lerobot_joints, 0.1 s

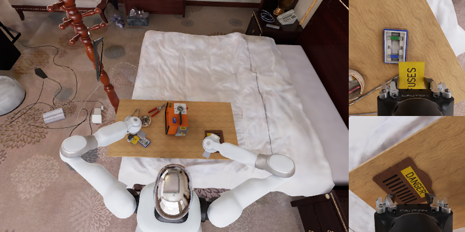R joints 55 36 -97 122 -25 -9 -70, 475 -259 207, 45 -22 -86, 44 90 0, 69. L joints -60 -38 106 -104 -4 16 67, 471 331 169, 13 21 -97, -87 50 -1, 58. Camera -92 1 1411, 54 3 -84, 8 -100 2
{"right_j1.pos": 54.9, "right_j2.pos": 35.6, "right_j3.pos": -96.7, "right_j4.pos": 121.8, "right_j5.pos": -24.7, "right_j6.pos": -8.8, "right_j7.pos": -69.9, "right_grip.pos": 69, "left_j1.pos": -60.4, "left_j2.pos": -37.9, "left_j3.pos": 106.1, "left_j4.pos": -103.9, "left_j5.pos": -4.4, "left_j6.pos": 16.4, "left_j7.pos": 67.1, "left_grip.pos": 57}

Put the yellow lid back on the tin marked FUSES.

{"right_j1.pos": 54.9, "right_j2.pos": 35.6, "right_j3.pos": -96.7, "right_j4.pos": 121.8, "right_j5.pos": -24.7, "right_j6.pos": -8.8, "right_j7.pos": -69.9, "right_grip.pos": 69, "left_j1.pos": -57.8, "left_j2.pos": -43.9, "left_j3.pos": 103.8, "left_j4.pos": -99.3, "left_j5.pos": -5.5, "left_j6.pos": 13.5, "left_j7.pos": 66.5, "left_grip.pos": 17}
